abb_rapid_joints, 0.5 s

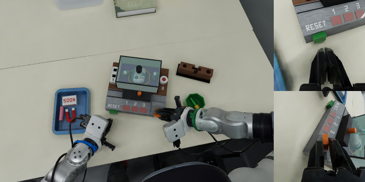R joints -56 -80 85 -36 7 9 2, 241 -62 60, 43 67 -61, 73 14 67, 8. L joints -14 66 -41 -26 -54 17 5, 261 94 24, 61 -56 -56, -67 -74 1, 0. Camera 104 41 686, 34 -8 -94, -23 -97 0
T_ROB_R: MoveAbsJ [-55.5,-80.0,84.5,-36.5,7.1,9.4,2.4], vmax, fine, tool0;
T_ROB_R: g_MoveTo 7.7;
T_ROB_L: MoveAbsJ [-14.1,65.9,-40.9,-26.2,-54.2,16.8,5.1], vmax, fine, tool0;
T_ROB_L: g_MoveTo 0.0;

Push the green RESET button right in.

T_ROB_R: MoveAbsJ [-55.4,-80.1,84.4,-36.5,7.1,9.5,2.4], vmax, fine, tool0;
T_ROB_R: g_MoveTo 0.0;
T_ROB_L: MoveAbsJ [-20.6,62.0,-41.7,-24.4,-56.1,23.6,7.1], vmax, fine, tool0;
